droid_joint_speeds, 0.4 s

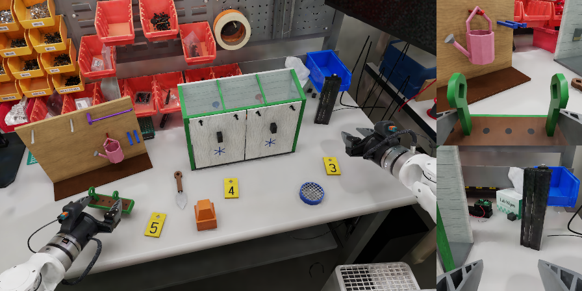R joints 25 3 -33 -101 85 11 3, 579 -402 152, 93 19 -33, 20 -98 0, 46. L joints -21 18 47 -122 -72 -3 2, 476 307 77, 91 -30 -29, -30 -95 3, 77. Camera -8 10 774, 69 -3 -73, -8 -100 -3

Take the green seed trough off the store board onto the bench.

[0.00, 0.00, 0.00, 0.00, 0.00, 0.00, 0.00, 0.46, 0.14, 0.22, -0.17, 0.04, 0.19, 0.13, -0.34, 0.56]
